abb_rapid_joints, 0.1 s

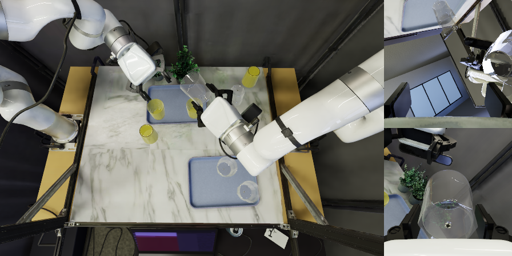R joints 30 -12 -36 -86 82 -88, 33 -88 310, 83 54 -14, 49 -58 65, 70. L joints 33 -10 -46 -78 70 -31, 45 54 304, -69 -63 -35, 48 -77 43, 88. Camera -282 -56 872, 33 0 -94, 1 -100 0
T_ROB_R: MoveAbsJ [30.4,-11.5,-35.5,-86.2,81.6,-87.8], vmax, fine, tool0;
T_ROB_R: g_MoveTo 69.9;
T_ROB_L: MoveAbsJ [32.6,-9.8,-45.5,-78.3,70.4,-30.9], vmax, fine, tool0;
T_ROB_L: g_MoveTo 88.2;

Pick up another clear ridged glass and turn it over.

T_ROB_R: MoveAbsJ [31.8,-11.9,-35.4,-87.2,82.3,-87.0], vmax, fine, tool0;
T_ROB_R: g_MoveTo 46.3;
T_ROB_L: g_MoveTo 88.3;
